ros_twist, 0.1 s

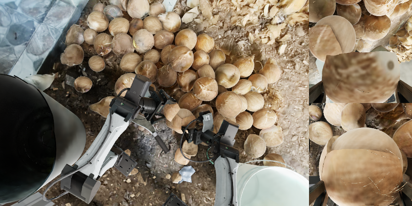R 327 29 226, 0 74 -67, 75 -44 -48, 81. L 311 149 327, 45 -63 -63, 83 4 56, 81. Camera 200 129 1099, 12 10 -99, 63 -78 0

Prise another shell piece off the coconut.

right_twist: {linear: {x: 0.010, y: -0.032, z: 0.007}, angular: {x: 0.01, y: 1.17, z: -0.94}}
right_gripper: {position: 0.040}
left_twist: {linear: {x: -0.009, y: -0.023, z: 0.005}, angular: {x: 0.30, y: -0.64, z: -0.57}}
left_gripper: {position: 0.098}
